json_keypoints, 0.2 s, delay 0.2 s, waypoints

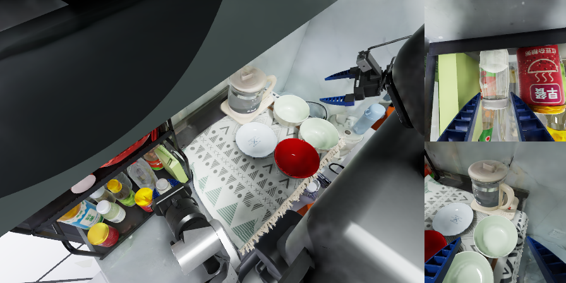R 250 -409 218, 77 32 -55, 39 -92 1, 102. L 413 213 92, 84 -9 -53, 10 99 0, 47. Camera 130 255 771, 37 -35 -86, -68 -73 0
{"right": {"points": [158.4, -447.5, 284.9, 226.5, -352.7, 217.8, 274.5, -465.0, 219.0]}, "left": {"points": [312.4, 223.5, 156.5, 416.8, 246.2, 92.4, 409.9, 179.9, 92.4]}}

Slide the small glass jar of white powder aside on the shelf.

{"left": {"points": [313.1, 224.3, 156.9, 416.9, 236.0, 93.4, 411.6, 189.6, 93.4]}}
